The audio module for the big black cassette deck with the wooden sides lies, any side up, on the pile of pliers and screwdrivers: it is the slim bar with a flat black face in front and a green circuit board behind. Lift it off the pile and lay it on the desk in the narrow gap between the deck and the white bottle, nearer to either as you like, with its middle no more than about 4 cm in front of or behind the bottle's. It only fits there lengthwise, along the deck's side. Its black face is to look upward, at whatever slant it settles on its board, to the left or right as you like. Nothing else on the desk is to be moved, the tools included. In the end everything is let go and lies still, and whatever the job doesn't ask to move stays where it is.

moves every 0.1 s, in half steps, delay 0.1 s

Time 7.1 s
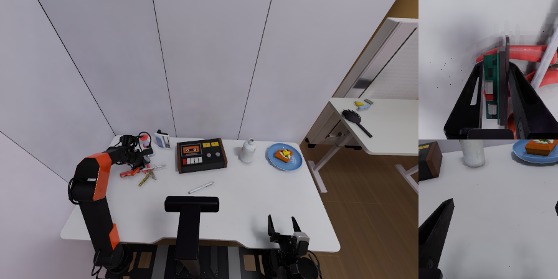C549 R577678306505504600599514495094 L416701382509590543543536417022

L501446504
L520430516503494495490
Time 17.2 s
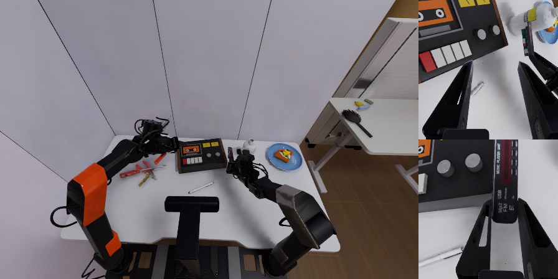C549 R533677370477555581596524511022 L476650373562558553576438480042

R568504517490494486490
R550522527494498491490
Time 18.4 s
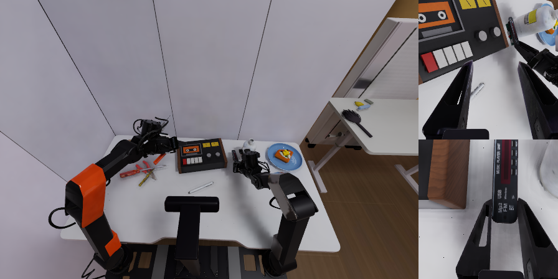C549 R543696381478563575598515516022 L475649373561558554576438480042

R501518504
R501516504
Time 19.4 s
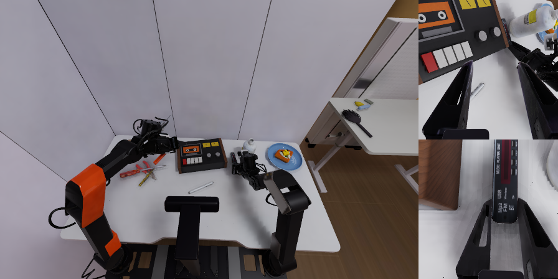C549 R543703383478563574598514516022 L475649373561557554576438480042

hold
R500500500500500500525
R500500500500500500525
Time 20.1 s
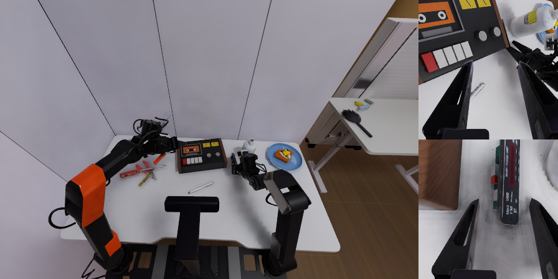C549 R543703383478563574598514516045 L475649373561557554576438480042

hold
R503474493
R505446486
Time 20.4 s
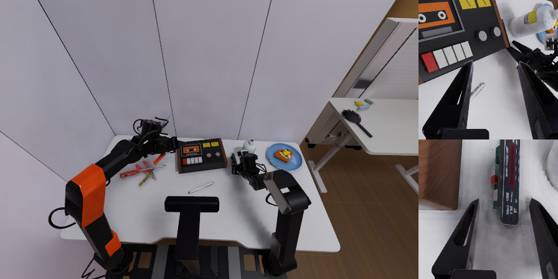C549 R543703382478564574598514516045 L475649373561557554576438480042

R507412478
R509384475507500503500
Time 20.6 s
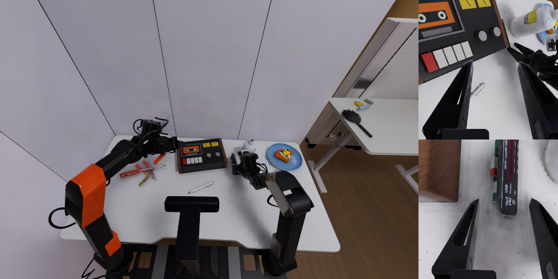C549 R544700380479566572598514516045 L475649373561557554576438480042

R511384469509500502500
R511390467509500502500
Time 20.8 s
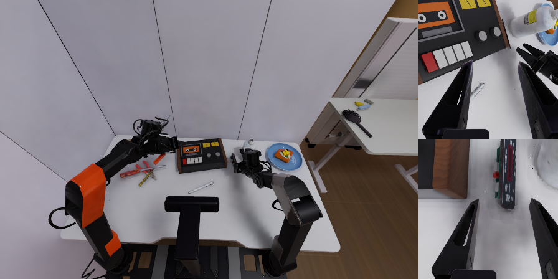C549 R545691377479566572598514516045 L475649373561557554576438480042

R507430478507500503500
R503462493
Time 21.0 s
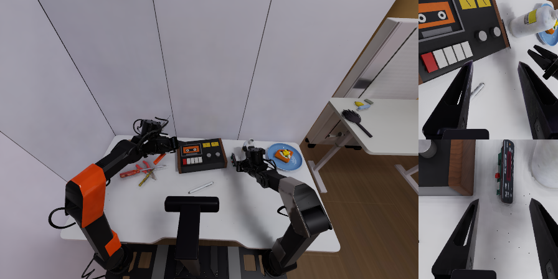C549 R546682375479565573598514516045 L475649373561557554576438480042

R501488498
hold
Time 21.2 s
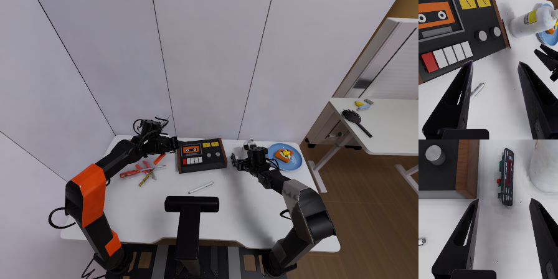C549 R546679374478563575598514517045 L475649373561557554576438480042

hold
hold
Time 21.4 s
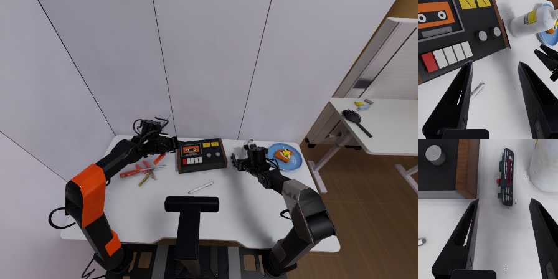C549 R546679374478563575598514517045 L475649373561557554576438480042

hold
hold
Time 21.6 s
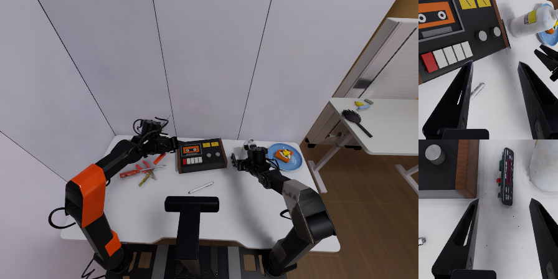C549 R546679374478563575598514517045 L475649373561557554576438480042

hold
hold
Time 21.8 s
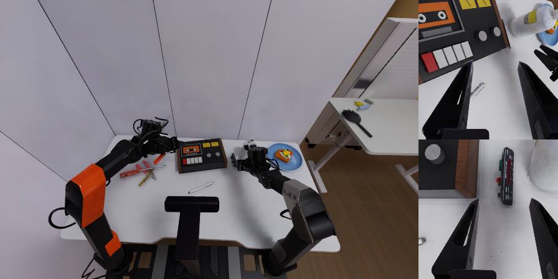C549 R546679374478563575598514517045 L475649373561557554576438480042

hold
hold
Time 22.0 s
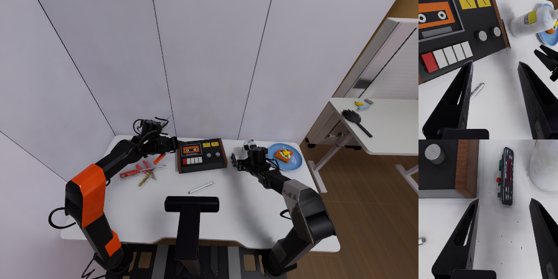C549 R546679374478563574598514517045 L475649373561557554576438480042

hold
hold
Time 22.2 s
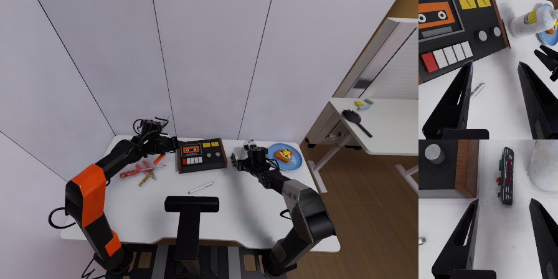C549 R546679374478563574598514517045 L475649373561557554576438480042

hold
hold
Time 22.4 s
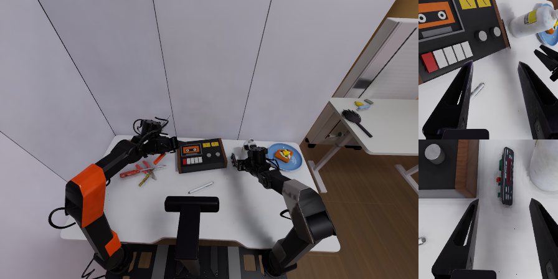C549 R546679374478563574598514517045 L475649373561557554576438480042

done
